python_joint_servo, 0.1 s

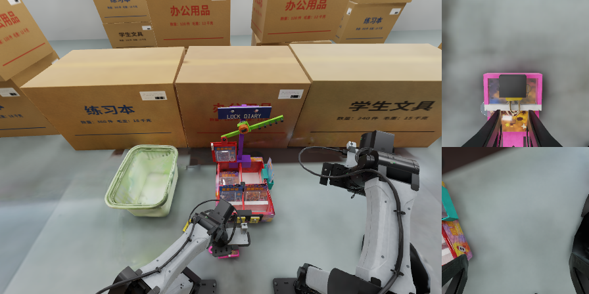R joints -24 75 95 -83 -1 -2, 250 -309 296, 42 -17 -89, -37 -93 0, 97. L joints -34 64 34 -49 15 51, 136 54 53, 1 -33 -94, -100 -6 1, 25. Camera -71 69 822, 68 1 -73, -1 -100 -2
right.servo_j([-0.415, 1.313, 1.656, -1.441, -0.013, -0.033])
right.gripper.move(0.097)
left.servo_j([-0.599, 1.123, 0.601, -0.853, 0.268, 0.882])
left.gripper.move(0.025)

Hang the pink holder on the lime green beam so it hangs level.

right.gripper.move(0.098)
left.servo_j([-0.560, 1.073, 0.654, -0.961, 0.284, 0.933])
left.gripper.move(0.026)
